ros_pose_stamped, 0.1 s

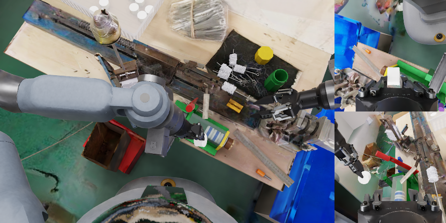R 357 -247 254, -7 79 -61, 82 -30 -49, 55. L 265 -88 231, -4 -46 -89, 11 88 -46, 27. Camera 116 -6 1044, 27 2 -96, 7 -100 0
right_pose: {position: {x: 0.3568, y: -0.2468, z: 0.2543}, orientation: {x: -0.788, y: -0.429, z: -0.176, w: 0.405}}
right_gripper: {position: 0.0549}
left_pose: {position: {x: 0.2649, y: -0.0880, z: 0.2309}, orientation: {x: -0.056, y: -0.970, z: 0.237, w: 0.008}}
left_gripper: {position: 0.0266}

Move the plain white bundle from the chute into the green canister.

right_pose: {position: {x: 0.3565, y: -0.2466, z: 0.2544}, orientation: {x: -0.787, y: -0.430, z: -0.176, w: 0.406}}
right_gripper: {position: 0.0563}
left_pose: {position: {x: 0.2822, y: -0.1174, z: 0.2378}, orientation: {x: -0.020, y: -0.963, z: 0.267, w: 0.012}}
left_gripper: {position: 0.0151}
